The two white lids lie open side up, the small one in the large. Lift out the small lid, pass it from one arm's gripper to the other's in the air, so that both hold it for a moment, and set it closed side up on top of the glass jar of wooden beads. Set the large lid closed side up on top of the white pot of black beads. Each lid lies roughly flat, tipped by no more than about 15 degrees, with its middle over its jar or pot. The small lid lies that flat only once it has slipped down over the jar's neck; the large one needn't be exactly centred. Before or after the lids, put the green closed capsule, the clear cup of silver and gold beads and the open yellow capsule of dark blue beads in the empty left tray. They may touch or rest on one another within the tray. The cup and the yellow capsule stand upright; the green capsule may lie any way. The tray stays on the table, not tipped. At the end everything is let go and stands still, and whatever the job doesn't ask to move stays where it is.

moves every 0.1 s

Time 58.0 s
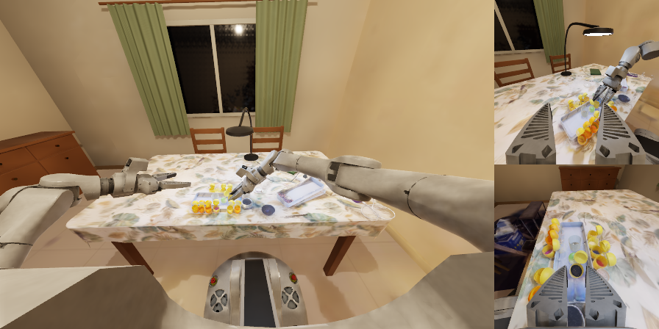C530 R471639400432573507510500600046e563560318 L422595384556542571579500438119e389569241 E500530

hold
hold
R501488500
R501477500
R510466508500504499500
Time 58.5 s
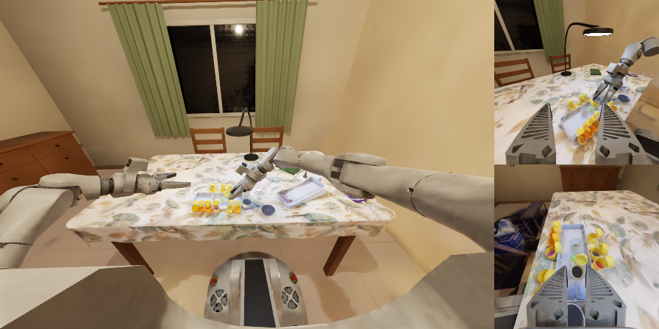C530 R472633400433574507510500599046e566559319 L422595384556542571579500438119e389569241 E500530

R520460514499508498500
R529473518499511498500
R532487520499512497500
R530496517498510497500
R528496517499510498500
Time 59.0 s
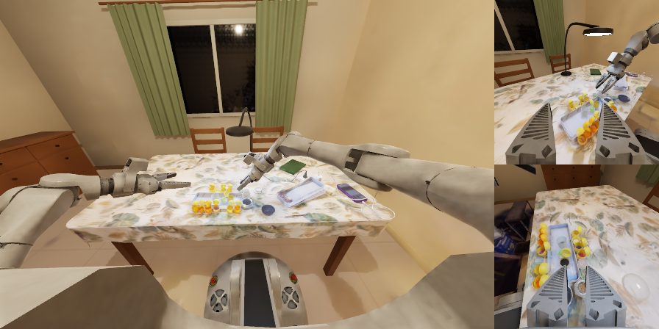C530 R486625409439577517527501596046e575554320 L422595384556542571579500438119e389569241 E500530

R531497519499512498500
R529499516498511498500
R528501516498511498505
R530501518498512497505
R529502516498511497500
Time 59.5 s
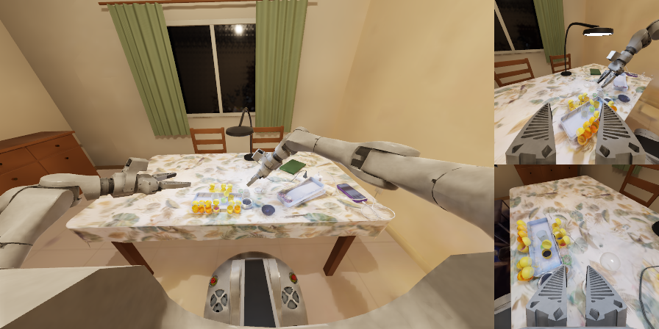C530 R501626418447581526545501589049e577553320 L422595384556542571579500438119e389569241 E500530

R523506513499509498500e496504499
R518509511499508499500e495507498
R515516505498508498500
R512512505499507498500
R508509504499505499500
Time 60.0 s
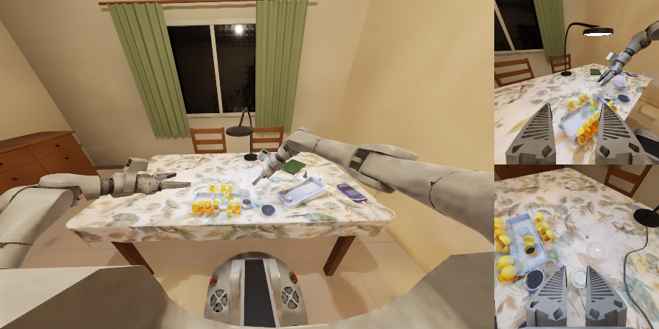C530 R509629423454583532557499582049e576554320 L422595384556542571579500438119e389569241 E500530

R505509502498503500500
R503507501499503501500
R501506501500502500500
R501507500499502500500
R502507500499503500500
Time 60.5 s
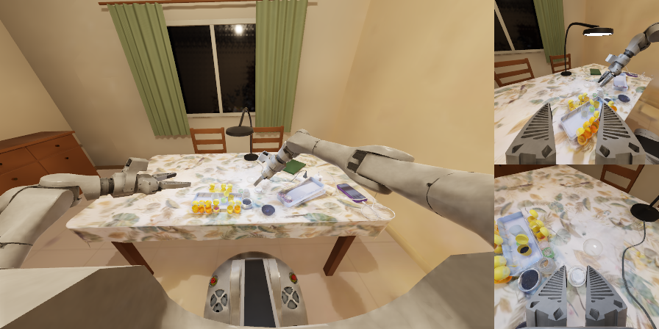C530 R511632425457584533560499580049e574555320 L422595384556542571579500438119e389569241 E500530

R504507501499503500500
R500505499
R499502499
R498501499
R498501499
R498501499
R497500499
R497500499
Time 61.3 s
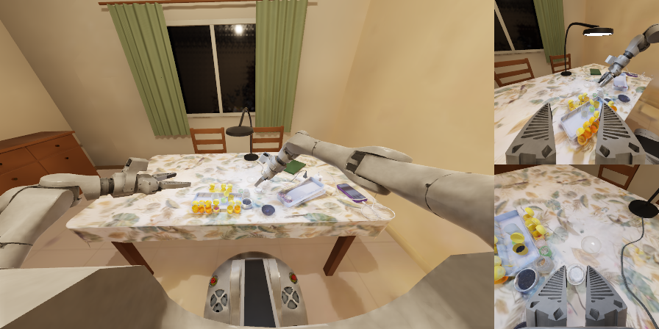C530 R512634425457584533562500579049e574556319 L422595384556542571579500438119e389569241 E500530

hold
hold
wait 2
R501507500
R502514500
R503516499
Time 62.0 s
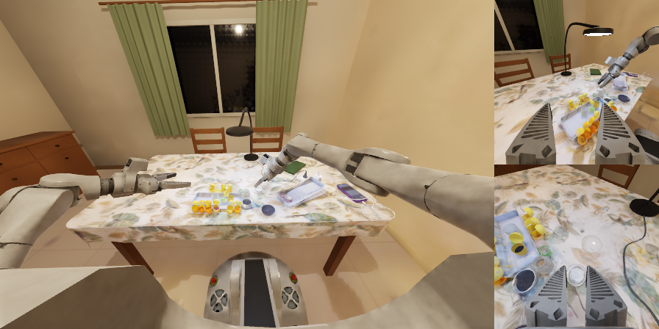C530 R512636425456583533562501579049e573557319 L422595384556542571579500438119e389569241 E500530

R503511498
R503510499
R503510500
R503510500
R502509500
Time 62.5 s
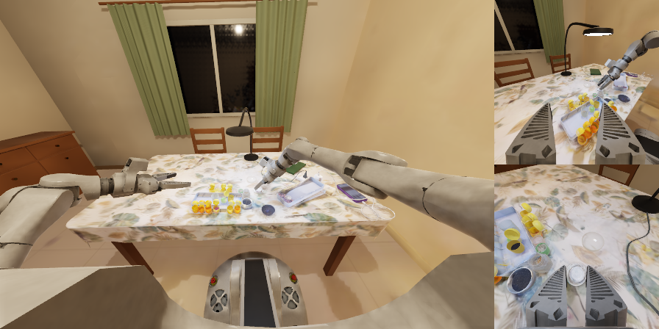C530 R512640425456583533562501578049e572558318 L422595384556542571579500438119e389569241 E500530

R502507499
R503507499
R503509500
R503507500
R502504499
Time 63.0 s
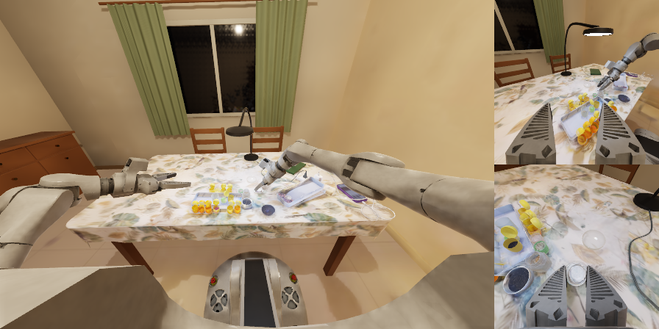C530 R512642425456583533562501578049e571559318 L422595384556542571579500438119e389569241 E500530

R503503500
R503503500
R503502500
R502502500
R501501500
